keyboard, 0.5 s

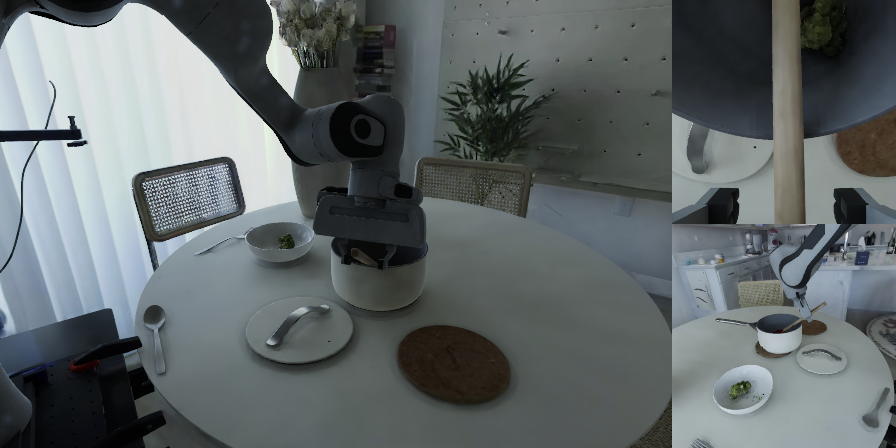R 47 338 642, -13 91 -39, 95 0 -33, 52. Camera 484, 0 38 92, 100 1 0

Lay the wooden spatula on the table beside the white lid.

> w1
